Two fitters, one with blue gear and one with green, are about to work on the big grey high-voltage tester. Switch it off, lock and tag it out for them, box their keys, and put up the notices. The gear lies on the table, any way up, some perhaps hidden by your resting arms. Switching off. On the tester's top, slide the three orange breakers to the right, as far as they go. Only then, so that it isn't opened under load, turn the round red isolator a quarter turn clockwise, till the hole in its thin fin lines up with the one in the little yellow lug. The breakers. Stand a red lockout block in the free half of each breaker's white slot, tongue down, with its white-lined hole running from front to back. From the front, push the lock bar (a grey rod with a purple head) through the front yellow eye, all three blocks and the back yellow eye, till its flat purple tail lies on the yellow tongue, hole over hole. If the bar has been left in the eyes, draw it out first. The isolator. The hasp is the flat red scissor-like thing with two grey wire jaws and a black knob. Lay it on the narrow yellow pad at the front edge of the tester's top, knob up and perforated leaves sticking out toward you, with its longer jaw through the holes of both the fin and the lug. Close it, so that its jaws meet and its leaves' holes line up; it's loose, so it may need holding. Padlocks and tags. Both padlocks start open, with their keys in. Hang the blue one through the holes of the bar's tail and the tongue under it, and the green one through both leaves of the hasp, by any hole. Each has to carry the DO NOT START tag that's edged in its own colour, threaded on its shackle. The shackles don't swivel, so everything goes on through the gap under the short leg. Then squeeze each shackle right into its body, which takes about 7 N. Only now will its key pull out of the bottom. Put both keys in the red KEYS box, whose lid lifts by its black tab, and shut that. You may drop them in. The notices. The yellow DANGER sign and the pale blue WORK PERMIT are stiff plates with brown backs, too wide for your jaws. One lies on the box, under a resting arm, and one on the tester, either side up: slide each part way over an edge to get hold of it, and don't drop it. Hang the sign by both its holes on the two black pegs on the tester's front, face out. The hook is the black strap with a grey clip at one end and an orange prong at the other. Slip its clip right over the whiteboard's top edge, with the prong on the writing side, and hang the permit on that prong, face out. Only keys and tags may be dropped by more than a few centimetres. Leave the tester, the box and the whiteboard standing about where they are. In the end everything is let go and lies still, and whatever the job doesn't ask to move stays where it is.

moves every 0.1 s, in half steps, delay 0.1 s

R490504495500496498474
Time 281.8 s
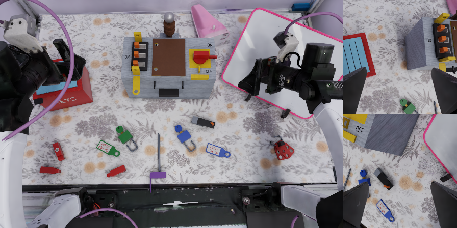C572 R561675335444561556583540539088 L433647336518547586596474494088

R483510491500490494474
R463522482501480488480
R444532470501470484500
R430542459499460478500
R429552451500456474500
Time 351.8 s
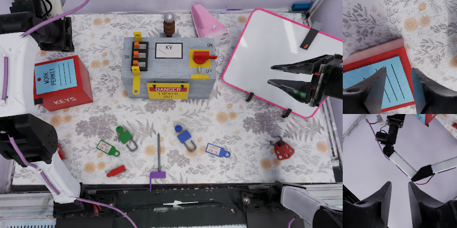C572 R554618311428549550498570429025 L416678364502586552600499497034

L442530504500468502500
L450528505500472502500
L458526503500476502500
L458526501500476502500
L460528501500478502500
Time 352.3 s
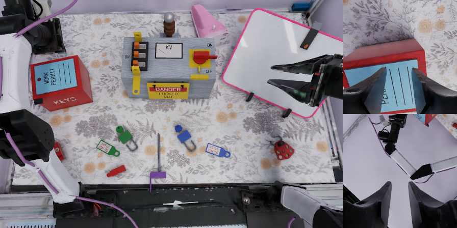C572 R554618311428549550498570429025 L408681364497586551599498510034

L462526500500478504500
L468524500500482504500
L470522500500482504500
L468524500498484504500
L466524500498482504500
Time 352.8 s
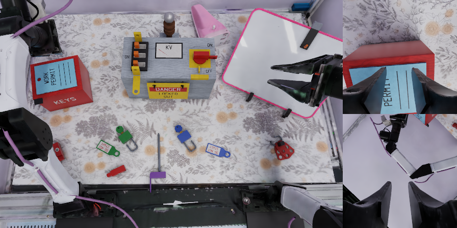C572 R554618311428549550498570429025 L405683364494586550599498517034

L470522500498484504500
L476516500500488504500
L482510501502490504500
L484508501502492504500
L484508501502492504500
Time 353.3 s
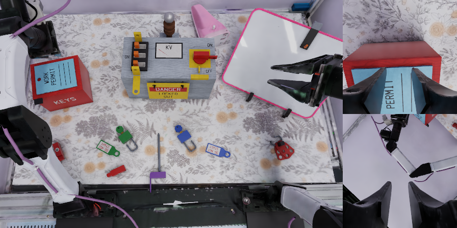C572 R554618311428549550498570429025 L403685364493587548598498520034

L484508501502492504500
L484506499502492504500
L488502499502494504500
L494498500
L498492502
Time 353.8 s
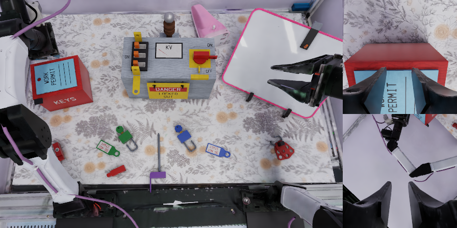C572 R554618311428549550498570429025 L401687363489587548597499523034

L502492500
L502490500
L504490500
L504492498
L504490498
L504492498
L502492498
L502492498
L500500500
L498512500500502498500
L496520502
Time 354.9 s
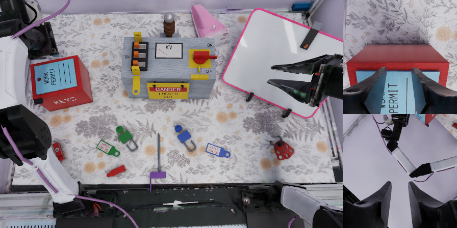C572 R554618311428549550498570429025 L401686364488587549597500524034

L496528504
L496524506
L496522506
L496518506
L496518504
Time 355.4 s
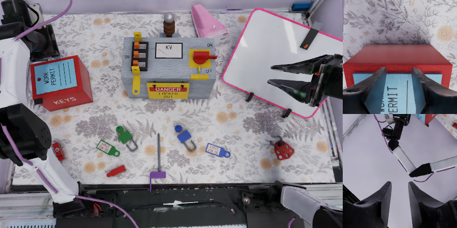C572 R554618311428549550498570429025 L401689363489587548597500524034

L496516504
L496512502
L496506504
L496506504
L498506494
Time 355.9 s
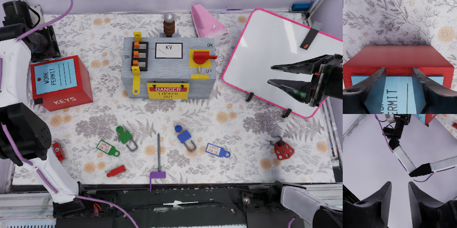C572 R554618311428549550498570429025 L401691364489587548597500524034

L501506484
L504506474
L506498472
L506500470
L506504470
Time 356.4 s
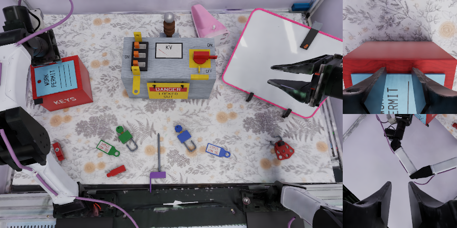C572 R554618311428549550498570429025 L401691360488587549597500524034

L506508470
L508508470
L508508470
L508508470
L506508474
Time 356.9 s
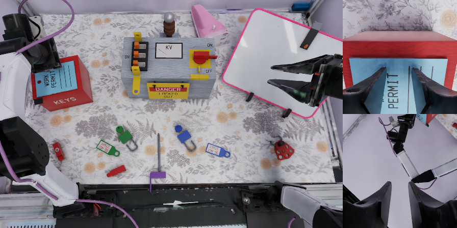C572 R554618311428549550498570429025 L403691353488586549597500524034

L505508478
L505508484
L503508486
L503508492
L502508494
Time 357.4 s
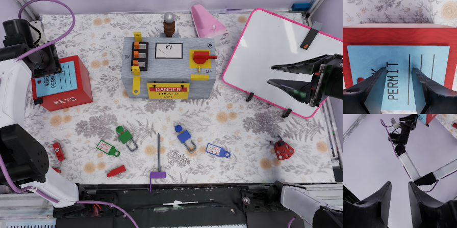C572 R554618311428549550498570429025 L403691350488586549597500524034

L500508498
L500508498
L500496502
L500482504
L498470506
L497458508498506500500
L492452505504516502500
L490456499506526504500
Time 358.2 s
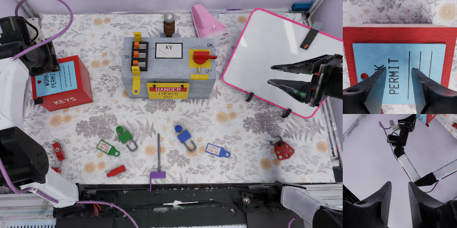C572 R554618311428549550498570429025 L403685351488585551597500523034

L487464491509536509500
L487458489517544513500
L494464494515538511500
L502482500512528507500
L505496512506518504500
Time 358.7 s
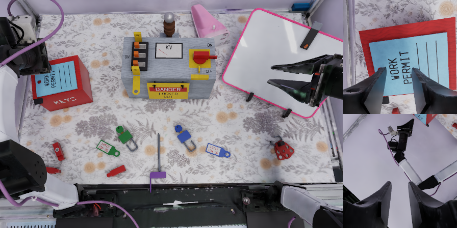C572 R554618311428549550498570429025 L400678348492581559600504508034

L505510512502512500500
L505510508500508500500
L505510508500508498500
L504510506498506498500
L504510504
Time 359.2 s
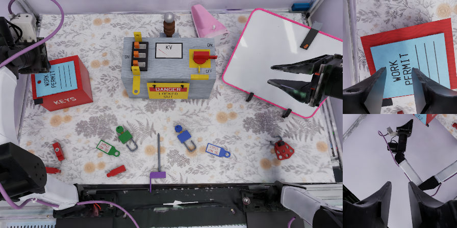C572 R554618311428549550498570429025 L400677349494580560600505503034

L502512502
L500512502
L498510502
L498508502
hold
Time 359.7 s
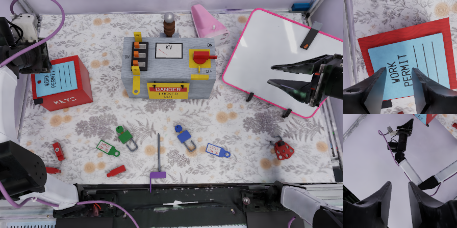C572 R554618311428549550498570429025 L401679350496580560600504502034

hold
L498494500
L498494500
L498494500
L498494500
L500494500
L498494500
L498494500
L500494500
L494492496508512506500
L491488489515524513500
